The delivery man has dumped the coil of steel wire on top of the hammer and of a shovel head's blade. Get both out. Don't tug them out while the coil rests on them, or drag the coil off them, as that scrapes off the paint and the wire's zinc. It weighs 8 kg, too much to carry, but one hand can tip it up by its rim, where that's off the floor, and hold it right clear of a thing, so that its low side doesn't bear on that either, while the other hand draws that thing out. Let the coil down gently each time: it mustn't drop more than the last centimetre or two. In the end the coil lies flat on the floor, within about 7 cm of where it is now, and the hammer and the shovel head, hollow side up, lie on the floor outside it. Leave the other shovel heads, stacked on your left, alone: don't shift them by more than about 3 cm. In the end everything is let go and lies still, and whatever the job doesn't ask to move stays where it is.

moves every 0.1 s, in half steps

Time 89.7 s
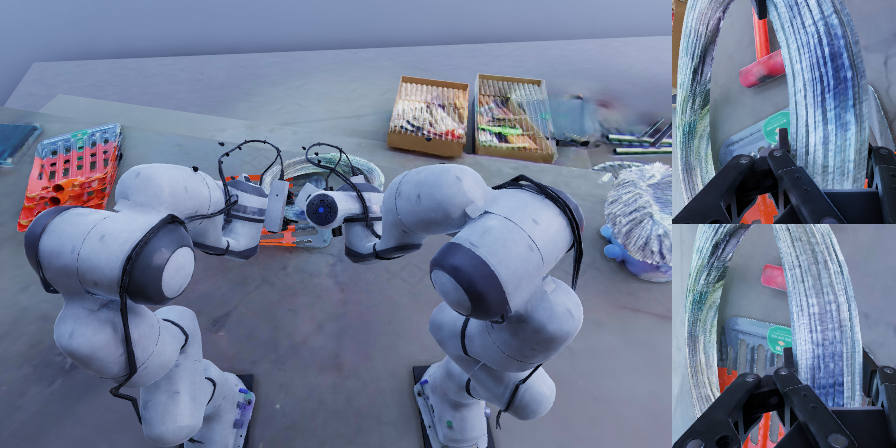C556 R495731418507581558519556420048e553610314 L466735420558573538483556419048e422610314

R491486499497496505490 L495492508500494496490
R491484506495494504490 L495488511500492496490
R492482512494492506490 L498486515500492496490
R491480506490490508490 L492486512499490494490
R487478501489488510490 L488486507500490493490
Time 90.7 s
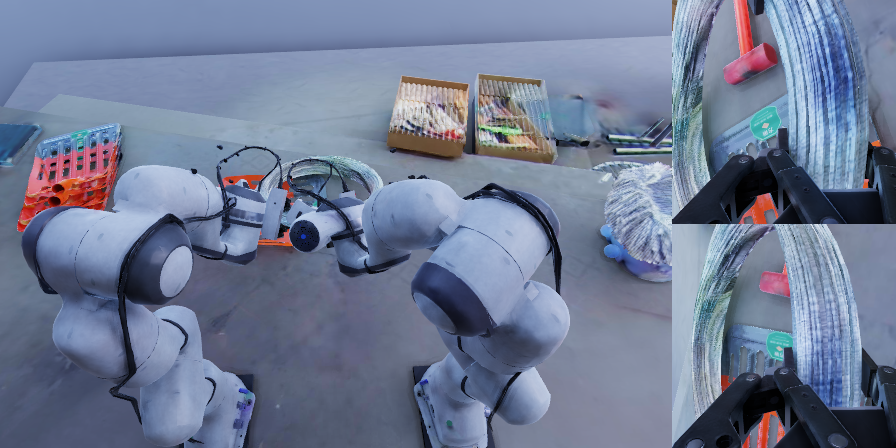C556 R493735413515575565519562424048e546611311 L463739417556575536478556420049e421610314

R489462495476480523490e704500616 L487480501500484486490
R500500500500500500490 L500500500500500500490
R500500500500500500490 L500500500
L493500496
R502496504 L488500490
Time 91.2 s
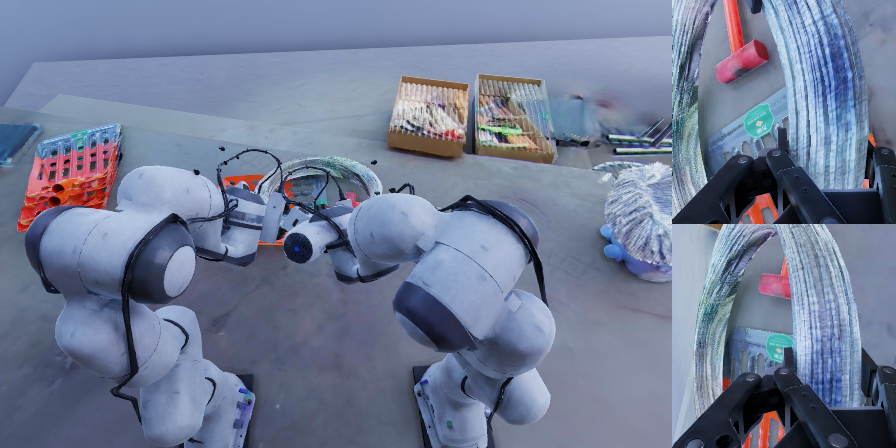C556 R492737412518571568517566427048e540613307 L462741415555576536474556421049e422610315

R503490507494496501490 L482500484
R505484508492494502490 L477496480499496494490
R500480500491494504490 L472494477498494492490
R497476493490494505490 L465492473498492489490
R491474485488494504490 L458494466498492489490
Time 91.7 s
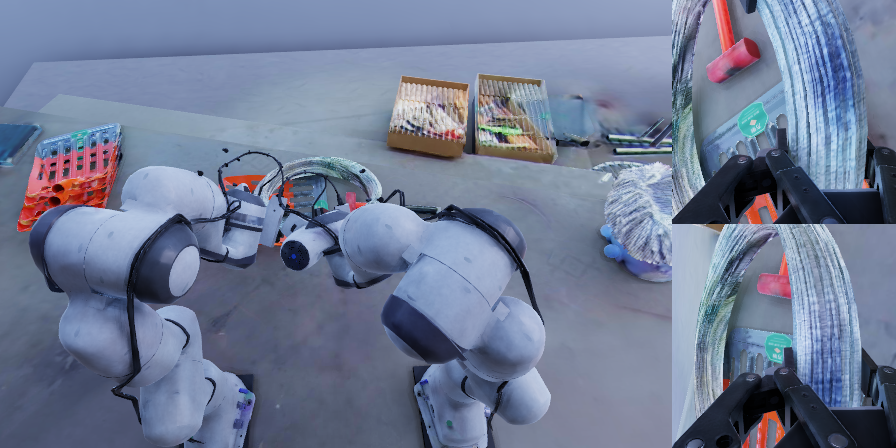C556 R491739411519570569518567428048e536615305 L461743414554577535471556422050e423610315

R490474479488494504490 L454496461496492491490
R491472477489494502490 L452498460496490491490
R493464477486492500490 L450496459495488490490
R489454472483490501490 L444492457495486485490
R485442467477486502490 L441484455496482481490
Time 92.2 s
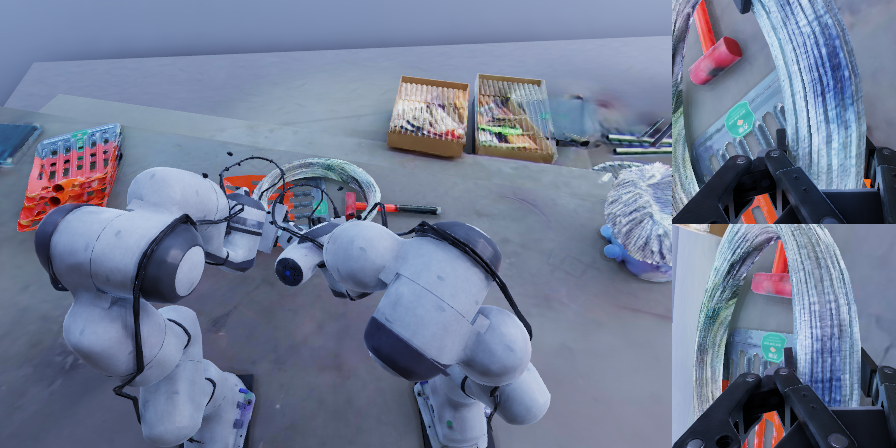C556 R490744407522565573515571431048e528618300 L459747412551580533463554425051e426610315

R486438470476488504490e664440585 L441476458495480478490e362494464
R495432485476480508490e682430595 L457470468500474469490e359492472
R500500500500500500490 L500500500500500500490
R500500500500500500490 L500500500500500500490
R501494503 L493490500
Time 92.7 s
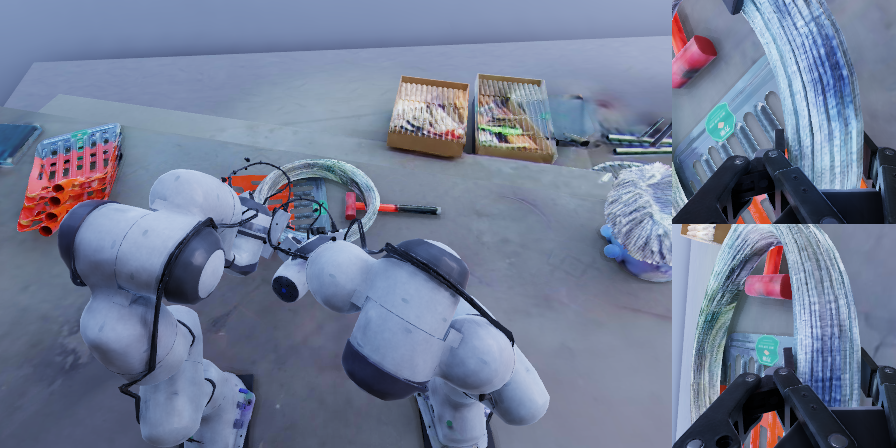C556 R489750405525560576514575436048e520624297 L458752409546584530456551426053e432611316

R501486506 L485484498502498494490
R502478508493498503490 L478474498501496491490
R496466502492498502490 L471464498502494489490
R496462502489496502490 L461458494503494488490
R496462502489496502490 L453456492503494488490
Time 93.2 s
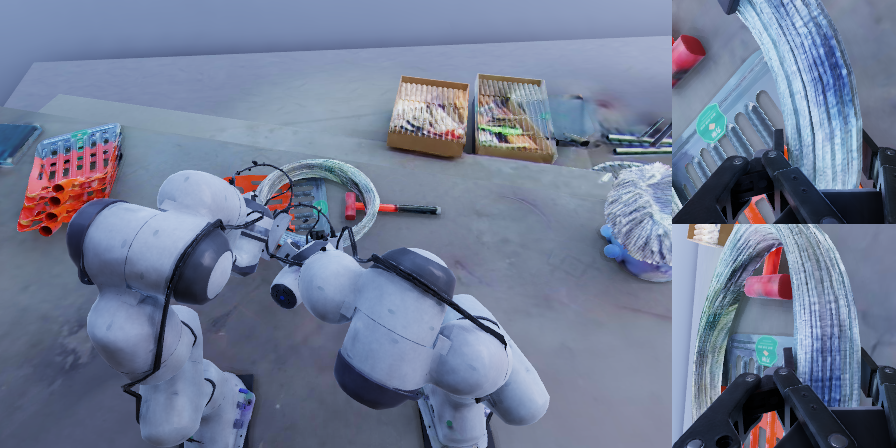C556 R489752405526558578514577438048e517626295 L457753409544585528453549426054e434612317

R499464502489496502490 L456458491504492486490
R503468502487496501490 L465462492502492485490
R506468502487498501490 L458460488502490485490
R506468502487498501490 L449458484502490485490
R506470502487498501490 L450460485502490485490
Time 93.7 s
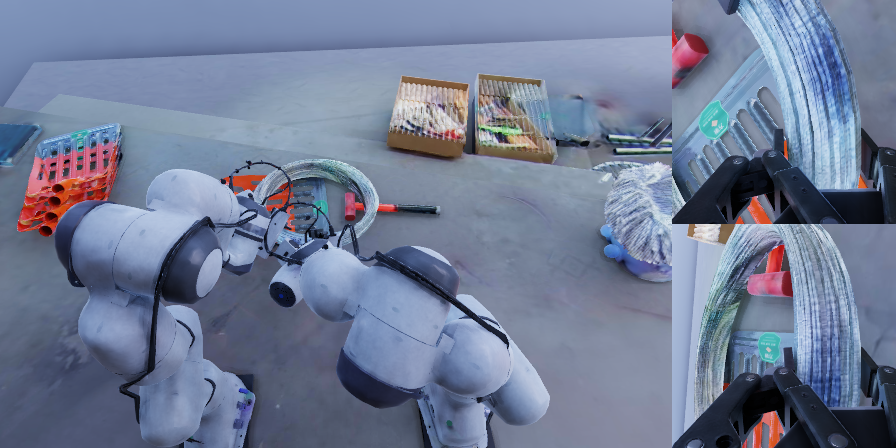C556 R488750405525559577513577437048e518626295 L455751409544585528453549427054e430611316

R507476500488498500490 L455468485504490486490
R510482499490498501490 L456476484503490488490e398490482
R508482498491498499490 L456476484502492489490e399490480
R507482500490498501490 L455476485502490489490e398490482
R504480500492498502490 L452474486503490488490e396488481
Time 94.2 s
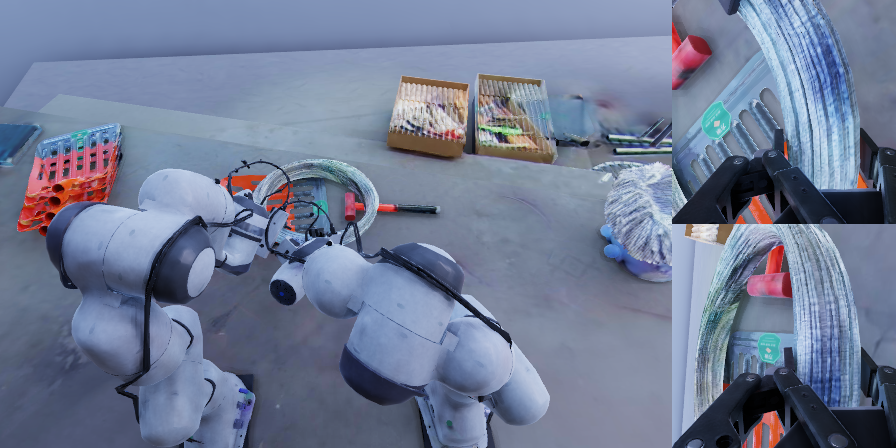C556 R488750405525559577513576437048e520625296 L456750409545585528453549427054e428611316

R504482500491498499490 L454476487503490488490
R506482502491498499490 L455480488502492489490
R506484502494498498490 L458484488503492492490
R506486502494498498490 L458486488502494494490
R507488500494498498490 L458488488502494494490
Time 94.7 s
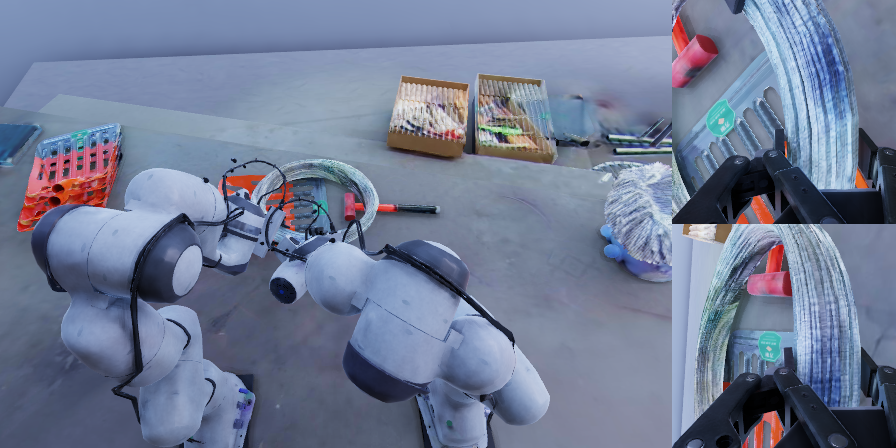C556 R488749405524560576513576436048e520624296 L455749409547584529455551426053e424610315

R507488500494498498490 L458490488502494494490
R506488502494498498490 L458490488502494494490
R507494500495498497490 L458490488502494494490
R506500499498498496490 L458490488502494494490
R502508497500500496490 L458490488502494494490
R502518494503500495490 L458490488502494494490
R498530492508500495490 L458490488502494494490
R496542488512502493490 L460488489503494495490
R493550488513502494490 L459486490503494495490e435494487
R489556488513502494490 L460482496504492493490
R488554490512502496490 L464478501505492492490
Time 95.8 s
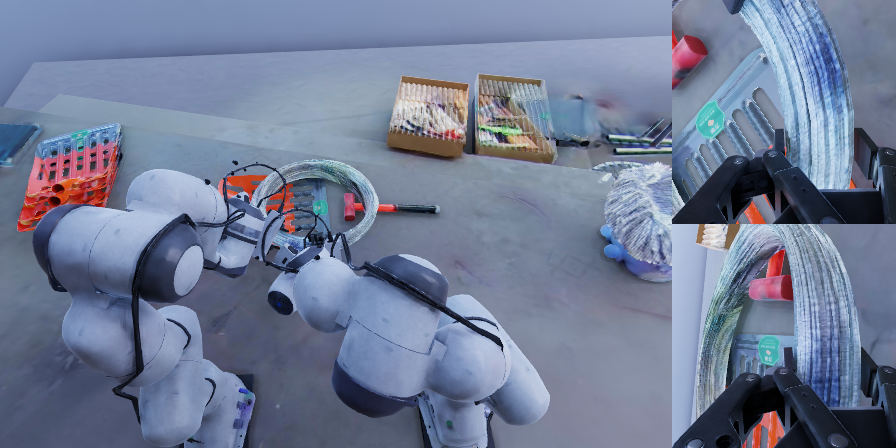C556 R488752404527554580514580441048e515628293 L454751406545585527453549426054e425610315

R486556489509502496490 L468474506505492492490e431494485
R484556488 L469470508505490489490e427494484
R500500500 L470466509506490487490
L470464509506490487490
L470464509506490487490
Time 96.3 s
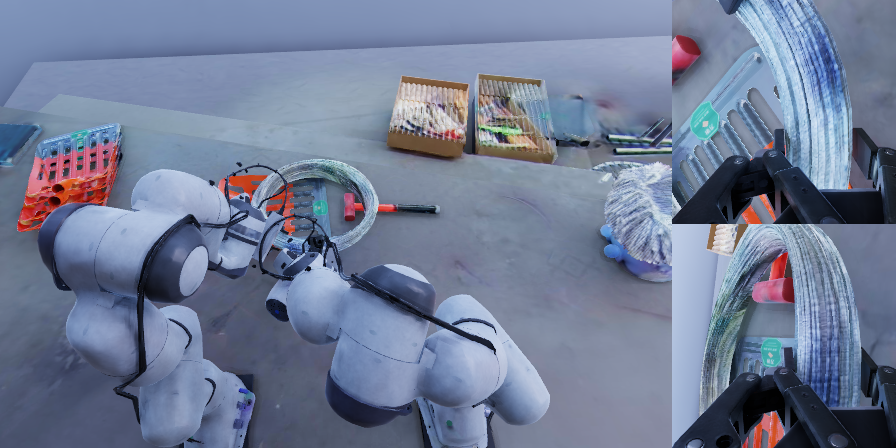C556 R488753404529550582515582445048e513631290 L453752406545585527452548426053e426610315

L472464511506490487490
L472468511505490489490e429494485
R499504497497498501536 L472470511506490490490
R499504497497498501536 L472472511505490492490e430494486
R499506497497498501536 L472472511505490492490
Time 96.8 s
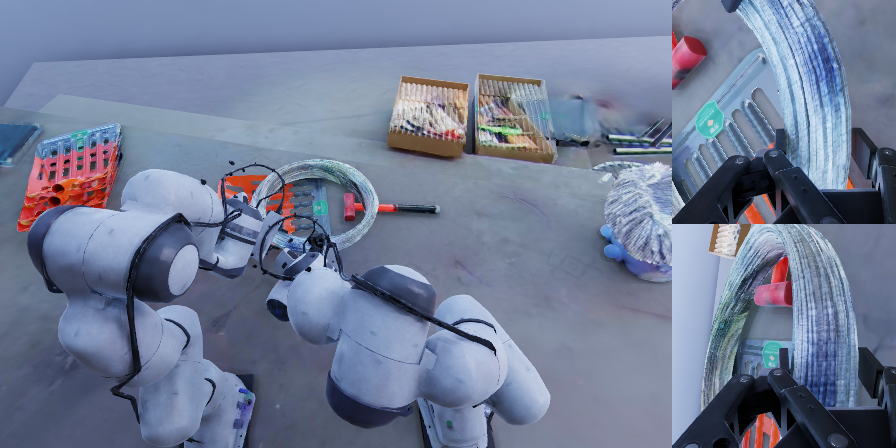C556 R490753403530549582516582445061e513631290 L453750406546584528454550426052e423610315

R492504497496498502529 L472476511505490492490
R477498502497496505516 L473482509503492495490
R472496503498496506500 L473488509502492497490
R473496502498496506500 L474490507503494499490e473498494
R479496503 L474492507503494499490
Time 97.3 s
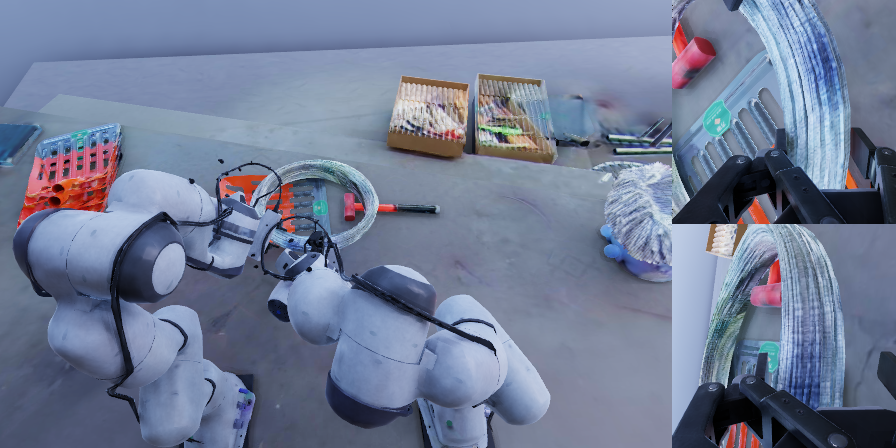C556 R489754403529550581516581444084e513631290 L453748406548583529456551426051e419610314

R487498501 L474492507503494499490
R496498502 L474492507503494499490
L474492507503494499490
L474492507503494499490
L474492507503494499490
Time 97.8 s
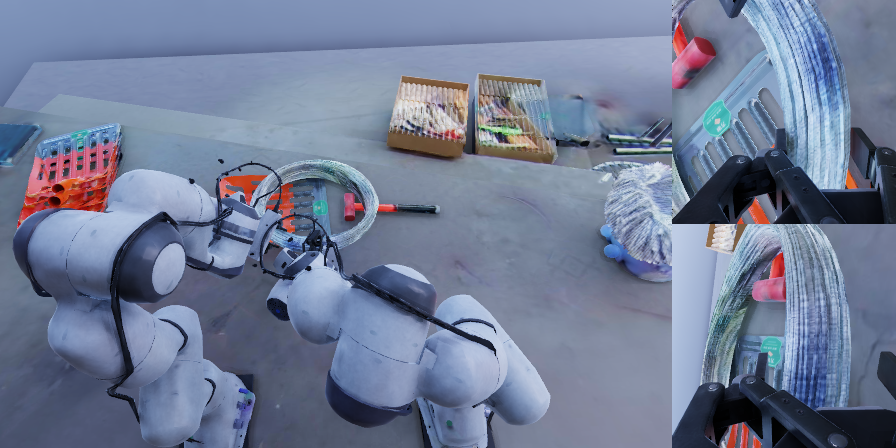C556 R488753404528551582516581444084e513631291 L453748406548583529456551426051e419610314

L474492507503494499490
L474492507503494499490
L474492507503494499490
L474492507503494499490
L474492507503494499490
L474492507503494499490
L474490507503494499490
L474492507503494499490
L474492507503494499490
L474490507503494499490
L474492507503494499490
L474490507503494499490
L474492507503494499490
R502494511491498511500 L474492507503494499490
R504484524482496521500 L474492507503494499490
R508488529478496524490 L474490507503494499490
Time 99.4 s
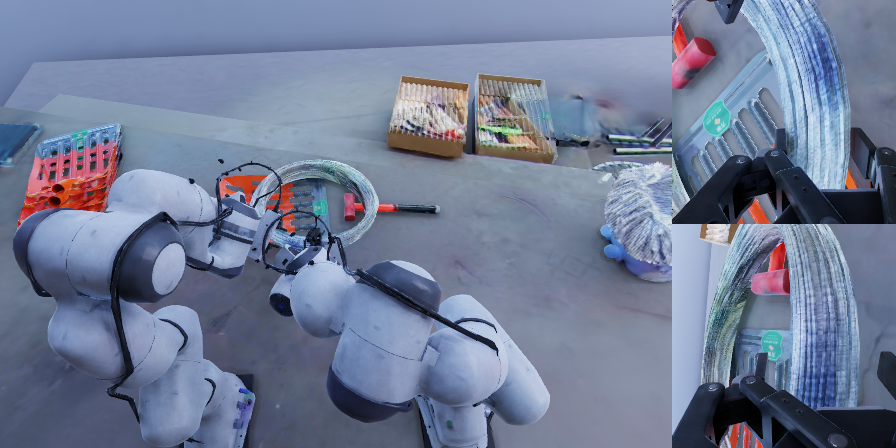C556 R487753406523555580512580442083e514630292 L453748406548583529456551426051e419610314

R513494527478498524490 L474492507503494499490
R511502516481498519487 L474492507503494499490
R506506509487498513500 L474490507503494499490
R502506501493498507460 L474490507503494499490
R499502502499500502460 L474492507503494499490
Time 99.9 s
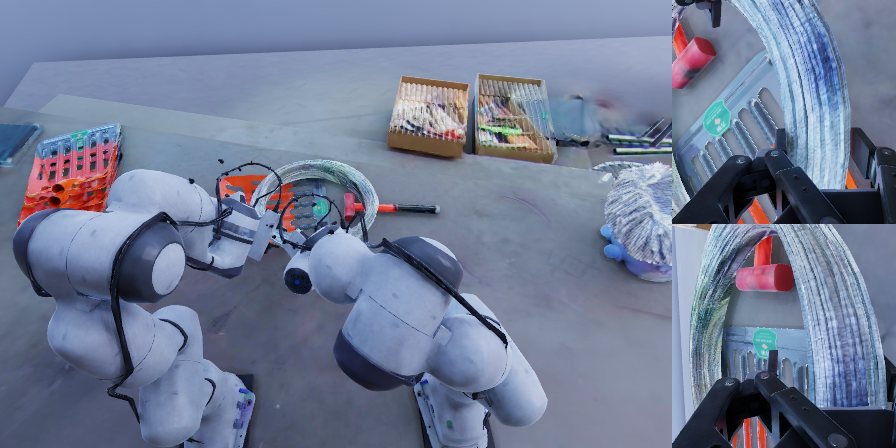C556 R489753407516566573505574433061e519625299 L453748406548583529456551426051e419610314

R498500503502500501460 L474492507503494499490
R498488518506502499460 L474492507503494499490
R499486521507502500460 L474492507503494499490
R499486521507502500460 L474492507503494499490
R499486521507502500460 L474492507503494499490
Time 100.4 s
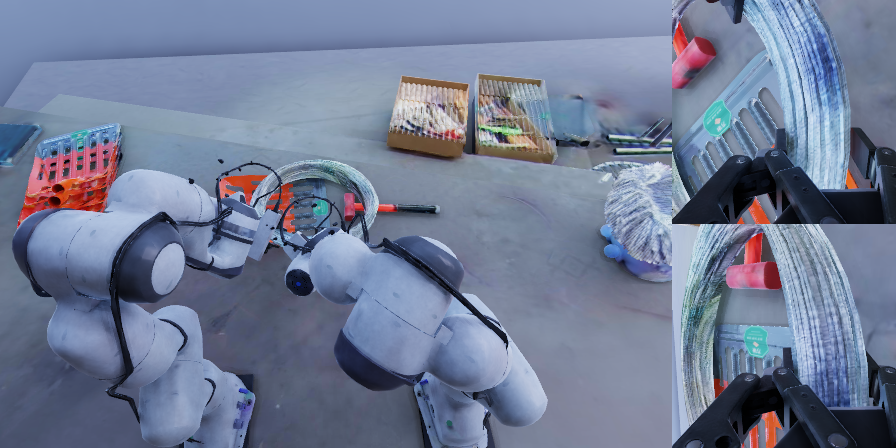C556 R489754406515567573505573432049e519625299 L453748406548583529456551426051e419610314

R499486521507502500490 L474492507503494499490
R499486521507502500490 L474492507503494499490
R499486521507502500490 L474492507503494499490
R499486521507502500490 L474492507503494499490
R499488521507502500490 L474492507503494499490
R499488521507502500490 L474492507503494499490
R499488521506502499490 L474492507503494499490
R499488521506502499490 L474492507503494499490
R500488519506502499490 L474492507503494499490
R500488519506502499490 L474492507503494499490
R500488519506502499490 L474492507503494499490
R500488519506502499490 L474494507503494499490
R500488519506502499490 L474494507503494499490
R500488519506502499490 L474494507503494499490
R500488519506502499490 L474494507503494499490
R500488519506502499490 L474494507503494499490
R500488519506502499490 L474494507503494499490
R500484522506502499490 L474494507503494499490
R500478522506502499490 L474494507503494499490
R501472524506502499490 L474494507503494499490
R500468526506502499490 L474494507503494499490
R502462527506502499490 L475494505503494499490
R502458530506502499490 L475494505503494499490
R504454531506502499490 L475496505500494500490
R506450532506502499490 L476496504500494500490
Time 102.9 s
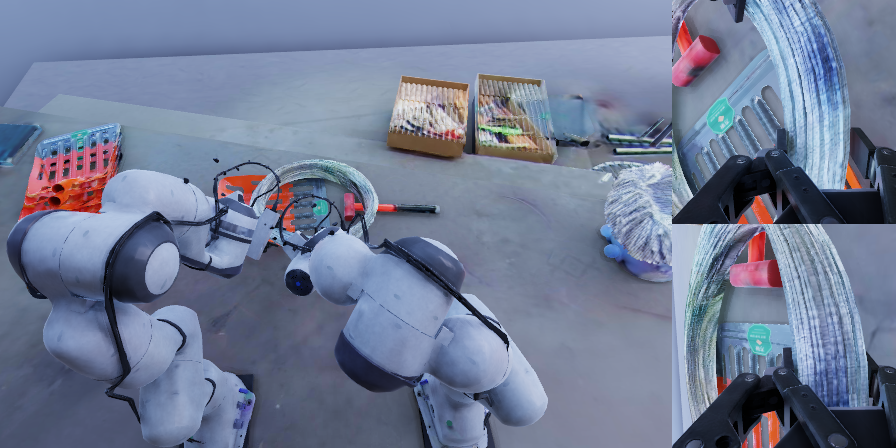C556 R488753407514566573505573432049e519625299 L452747407549582530457552427051e417609314

R506450532 L479498503
R508450531 L480502502
R510454533 L481504500
R511454531 L481506500
R511456531 L484506499
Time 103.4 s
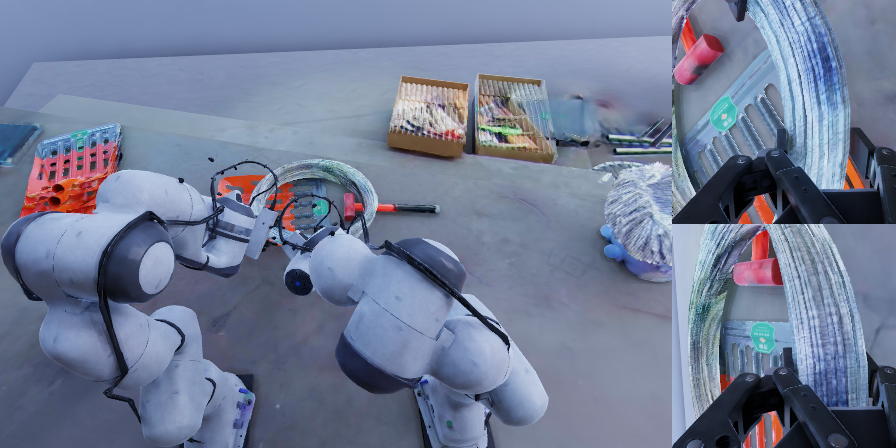C556 R488752407514566574505574433049e519625298 L452747407550581530458553427051e415609314

R511456531 L484506499
R511456531 L484506499
R511456531 L484506499
R511456531 L484506499
R511456531 L484506499
R511456531 L484506499
R511456531 L484506499
R511456531 L484506499
R511456531 L484506499
R511456531 L484506499
R500500500500500500490 L484506499
L484506499
L484506499
L484506499
L482512498
L483516496
L482522495
L483528494
L481534493
L482538491
L480542490497496505490
R501496503 L480546490495496504490
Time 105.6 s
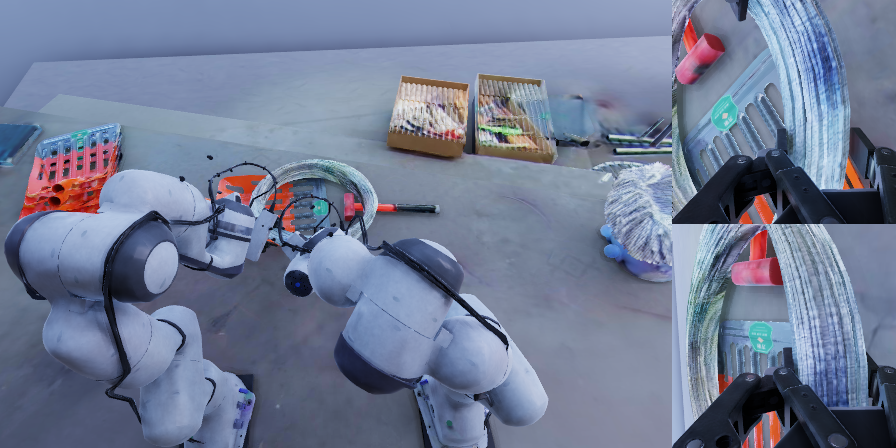C556 R487753406514566574505574433049e519625298 L452747407550580532458555428050e417609314

R501492503 L480544490495496504490
R500490504 L480544490494496506490
R501488506 L480542490494496506529
R501488506 L482540491493496507529
R501488506 L482540491493496507529
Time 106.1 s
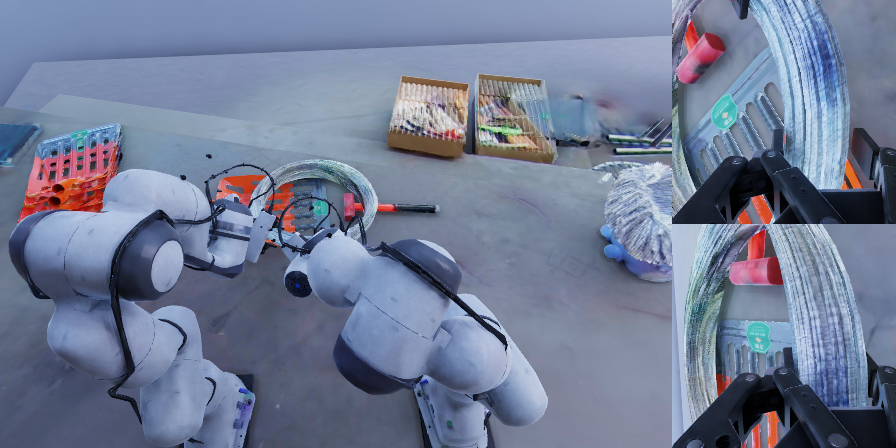C556 R487754406514566574506574433048e518625298 L451748407551580533459556428061e418610314

R501488506 L485540490493496507524
R501488506 L495540485493498507512
R501488506 L499538483493500507500
R501488506 L495536485494502510500
R501488506 L493530488495502511500
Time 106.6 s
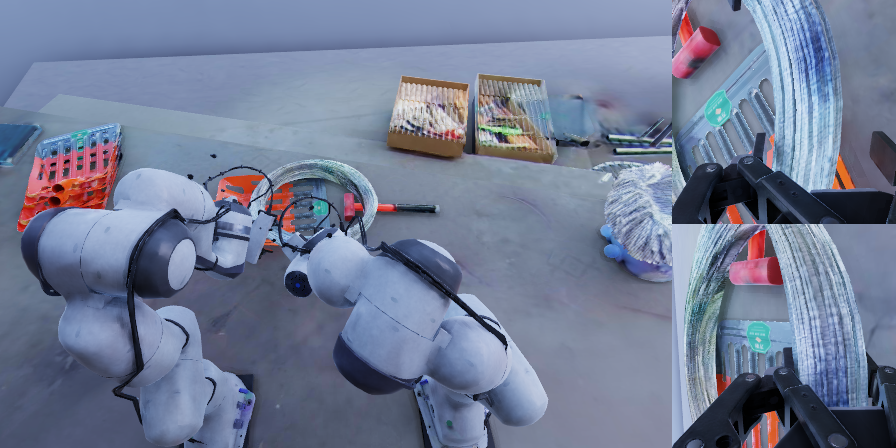C556 R487754406514566574506574433048e518625298 L450751407551580532461554426079e422610315

R500488504 L494524491496502510500
R500488504 L494516494498500506500
R500488504 L495508497
R500488504 L494504494
R501488506 L495502492
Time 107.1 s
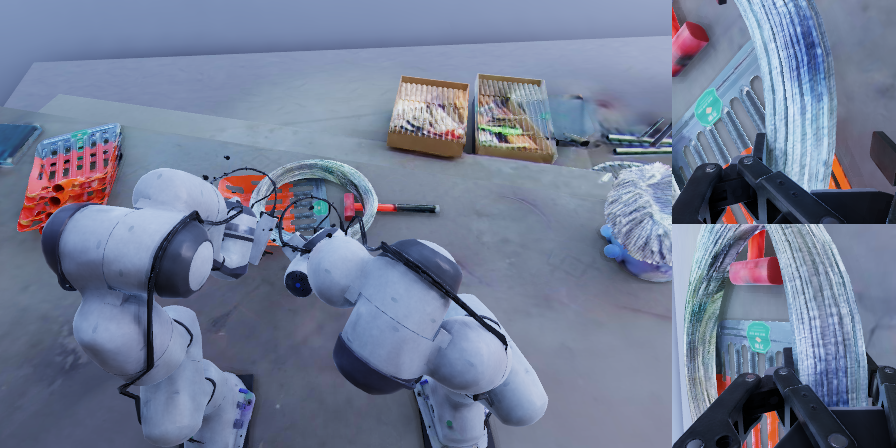C556 R487754406514566574505574433048e518625298 L450753407548582531458553426079e427611317

R501488506 L495502492
R501488506 L495502492
R501488506 L495502492
R501488506 L495502492
R501488506 L495502492
R501488506 L495502492
R501488506 L495502492
R501488506 L495502492
R501488506 L495502492
R501488506 L495502492
R501488506 L495502492
R501488506 L495502492
R501488506 L503498495503502495500
R501488506 L510496499509504489500
R501488506 L519492503512506484500
R501488506 L527490506516508479500
R501488506 L531490510518510476500
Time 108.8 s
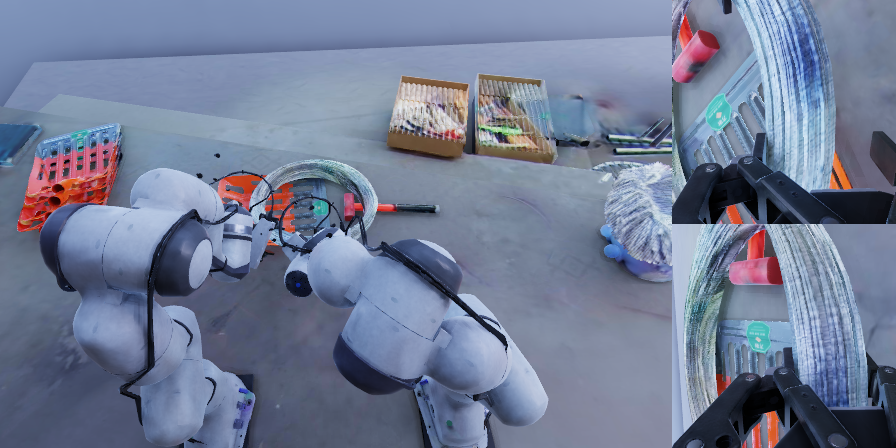C556 R487754406514566573505574433048e518625298 L452753406554577535461560430079e427611317

R501488506 L534492517521510475500
R501488506 L530496524520510477500
R501488506 L523500531520508480500
R501488506 L517500532517506485500
R501488506 L513502532514506490500
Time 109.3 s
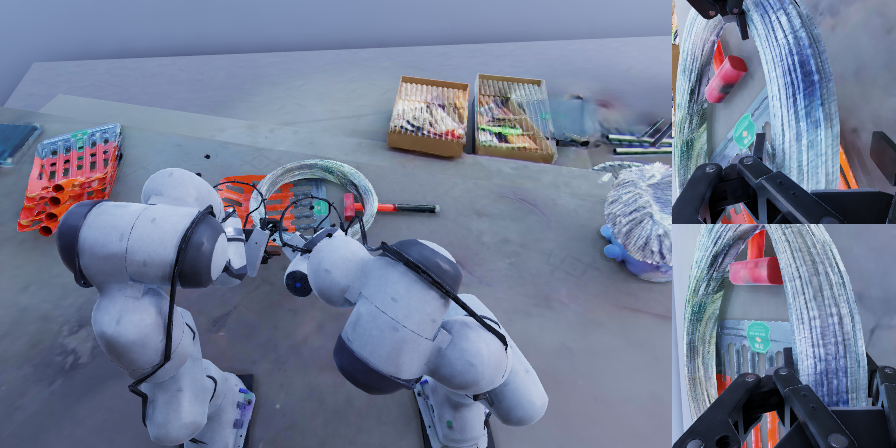C556 R487754406514566573505574433048e518625298 L455753406565564540467572439079e431612320

R501488506 L512500526509504494500
R501488506 L513496525506502494500
R501488506 L513492525505502496500
R501488506 L513490525
R501488506 L513490525
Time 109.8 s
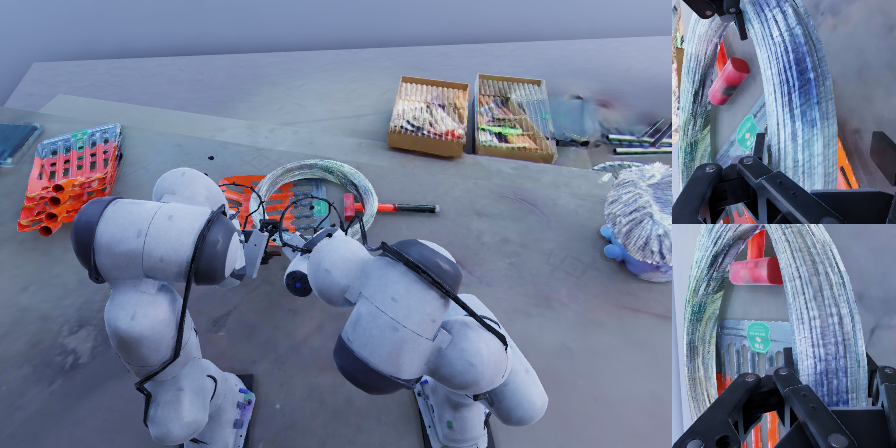C556 R487754406514566573505574433048e518625298 L456754407567562540468574440079e435614322

R501488506 L509492523
R501488506 L505496518
R501488506 L502500511
R501488506
R501488506
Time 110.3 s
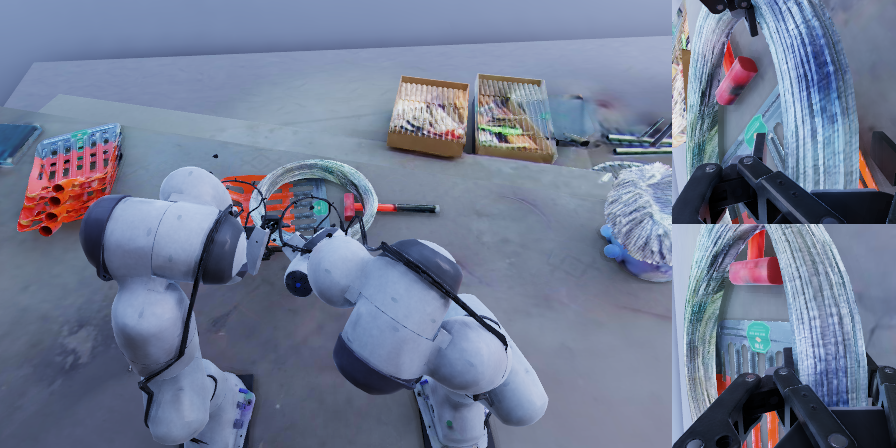C556 R487754406514566573505574433048e518625298 L457753410568561541467575442079e437615323

R501488506
R501488506
R501488506 L501496498
R501488506 L501496498
R501488506 L501496498
R501488506 L501496498
R501488506 L501496498
R501488506 L501496498
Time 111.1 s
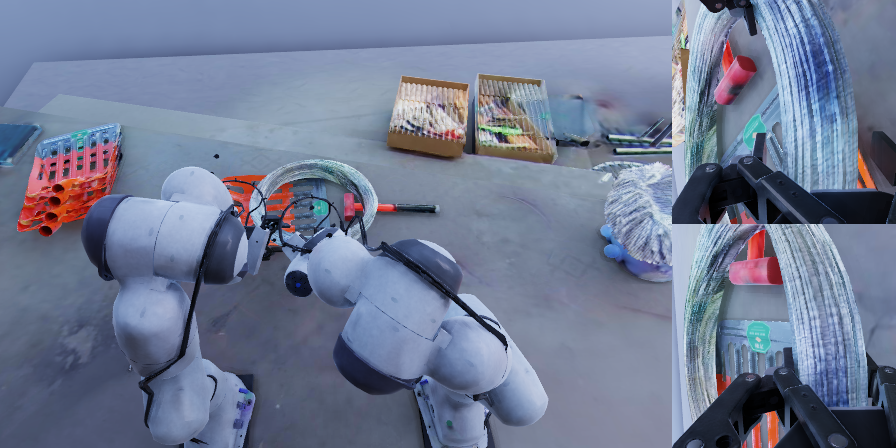C556 R487754406514566573505574433048e518625298 L457753410567562541467574442079e437615323

R501488506 L506498502500500500487
R501488506 L510498504500500500487
R501488506 L510498504500500500460
R501488506 L510500504500500500460
R501488506 L507500504500500500460
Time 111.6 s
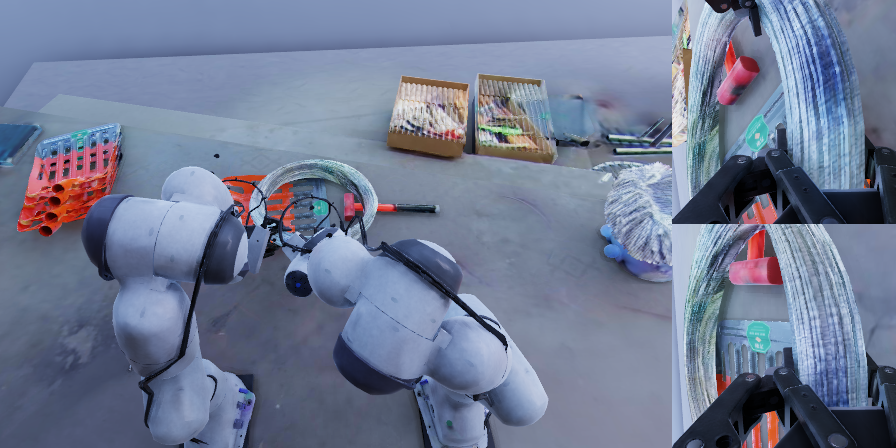C556 R487754406514566573505574433048e518625298 L457753410568561541468575442050e437615323

R501488506e510492504 L504502500500500500460
R501488506e510492504 L502506494499500502460
R501488506e510492504 L502506494499500502460
R501488506e510492504 L502506494499500502460
R501488506e510492504 L502506494
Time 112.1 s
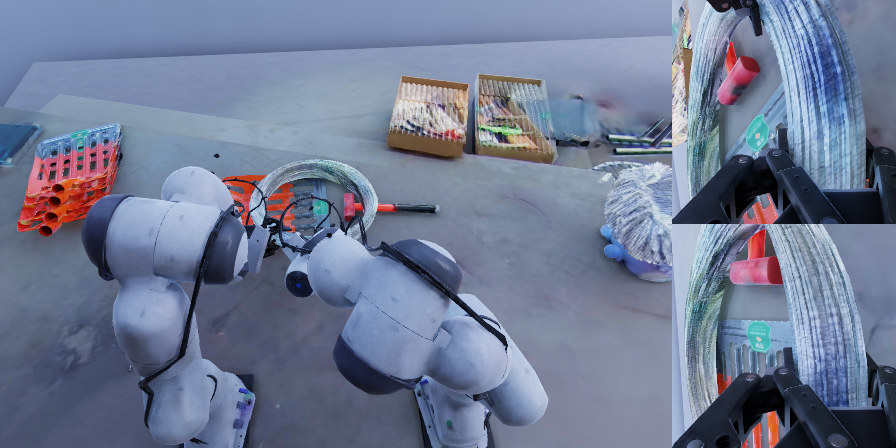C556 R487754406514566574505574433048e518625298 L458753410568561541469575441049e437615323

R501488506e510492504 L502506494
R501488506e508492503 L502506494
R501488506e508492503 L502506494
R501488506e508492503 L502506494
R501488506e508492503 L502506494
R501488506e508492503 L502506494
R501488506e508492503 L502506494
R501488506e508492503 L502506494
R501488506e508492503 L502506494
R501488506e508492503 L502506494
R501488506e508492503 L502506494
R501488506e508492503 L502506494
R501488506e508492503 L502506494
R501488506e508492503 L502506494
R501488506e508492503 L502506494
R501488506e508492503 L502506494
R501488506500502500522e516486512 L502506494
R501488506500502500522e516486512 L502506494
R501488506500502500522 L502506494
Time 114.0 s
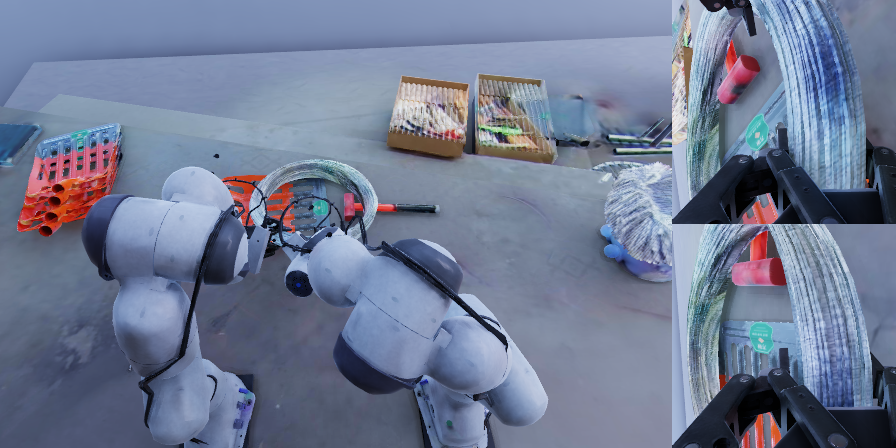C556 R488753407514566574504574433061e518625298 L458753410568561542469575441049e437615323

R499492502500500500516 L500504496
R494500491 L500504496
R500500500500500500500 L500504496
L500504496
L500504496
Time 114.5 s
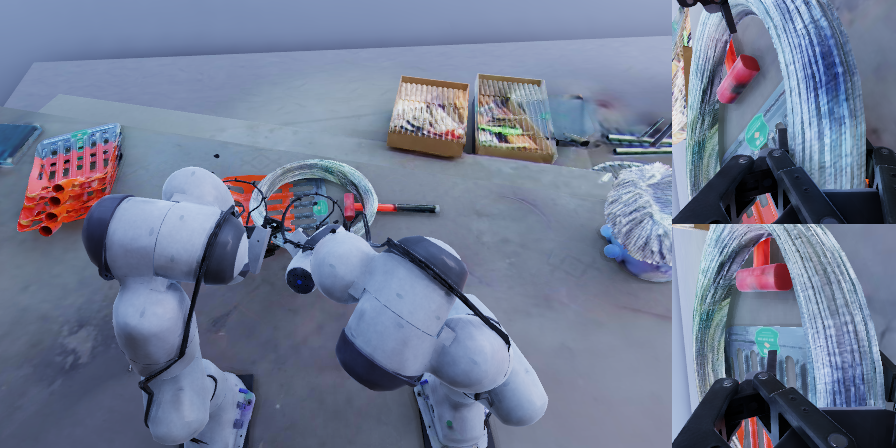C556 R489752408514566574501575434071e520624299 L458753410567561542469575441049e437615323

L500504496
L500504496
R497504501 L500504496
R496510502502496497500 L500504496
R494514501502494497500 L500504496
R493518503503492495500 L500504496
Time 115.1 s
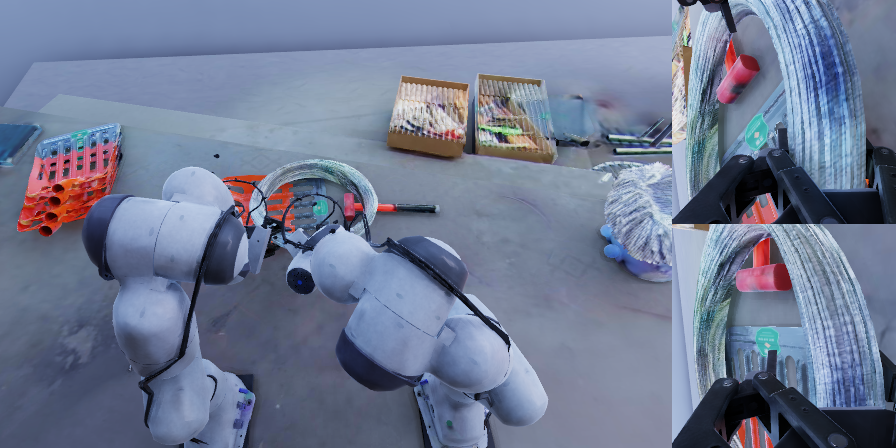C556 R489752408514565574500575434071e519624299 L458753410567561542469575441049e437615323

R492522502503492492506 L500504496
R491526504503492492506 L500504496
R491526504503492492506 L500502496
R488530500503490492500 L502500497
R488530500503492492500
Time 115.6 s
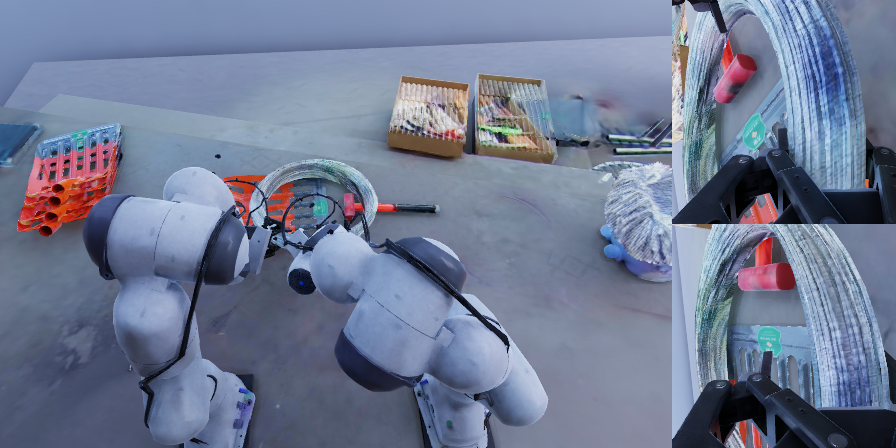C556 R489752408513565575501576434077e519625299 L457754410567562541468574441049e438615323

R489528498503492492500
R491528499503492492500 L502498497
R491528499503492492500 L502498497
R491526499503494492500 L504496498
R493522500502496494500 L503492499
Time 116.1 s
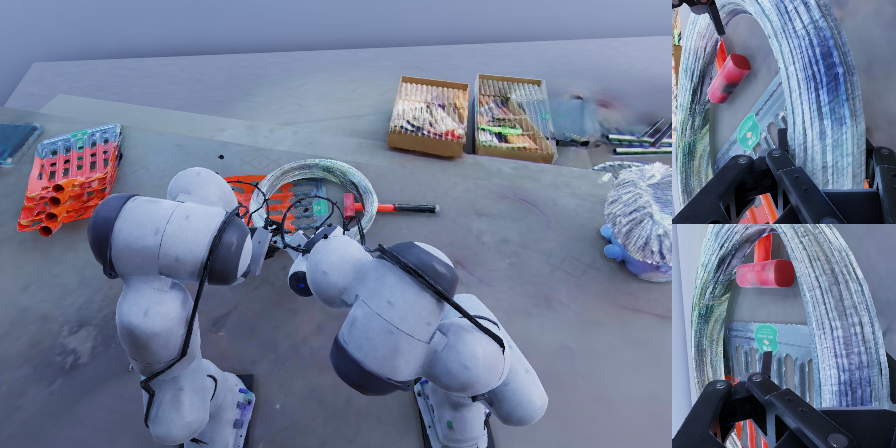C556 R489753408513564575504576435077e517626298 L457755410566563541467573440049e439615323

R493518500 L504488500503502495490
R494514501 L505482503504502493490
R496510502 L507480504504500493490
R496508502 L506476506504500490490
R496506502 L507476507504500490490
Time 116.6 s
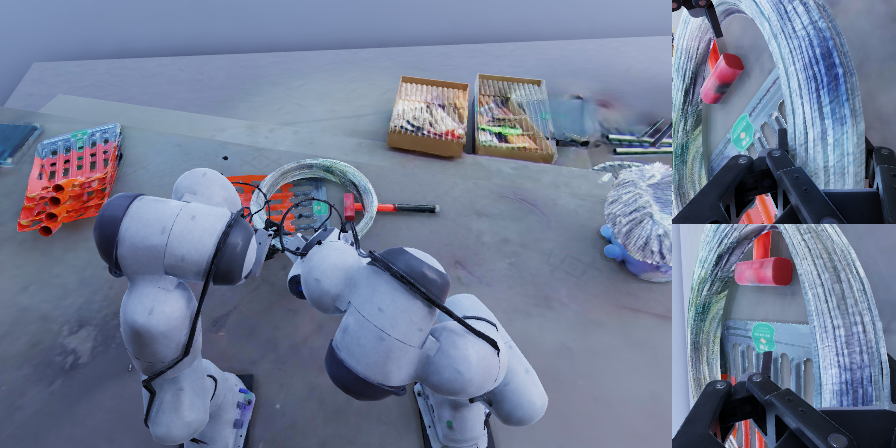C556 R488755408513564576506576435077e515629297 L457757409565565540465572440049e440616324

R496506502 L507474507504500490490
R496504502 L507474507504500490490
R496504502 L507474507504500490490
R496504502 L507474507504500490490
R496504502 L507474507504500490490
R496504502 L507474507504500490490
R496504502 L507474507504500490490
R496504502 L507474507504500490490
R496504502 L507474507504500490490
R497510505 L507474507504500490490
R498516506 L507474507504500490490
R499520509 L507474507504500490490
R501524510 L507474507504500490490
R501522510500500500494 L507472507505500489490
R502518508501500498494 L507472507505500489490
R503516507499500497494 L507470507505500489490
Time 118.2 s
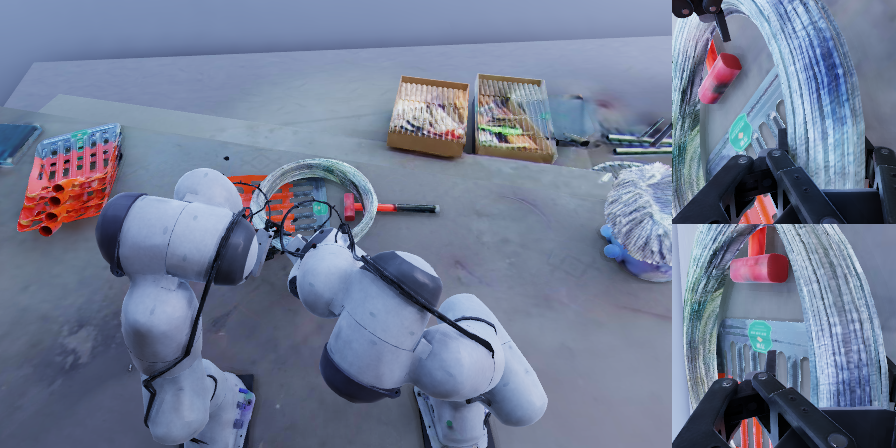C556 R487756408512564576505576435071e513630296 L457757409565565539464571440049e441616324

R505512508e491510506 L507470507505500489490
R505510508 L507470507505500489490
R505510508 L507470507505500489490
R505510508 L509470508505500489490
R505510508 L509470508505500489490
R505510508 L509470508505500489490
R505510508 L509470508505500489490
R505510508501502498460 L509470508505500489490
R505510508501502498460 L509470508505500489490
R506510509501502498460 L509470508505500489490
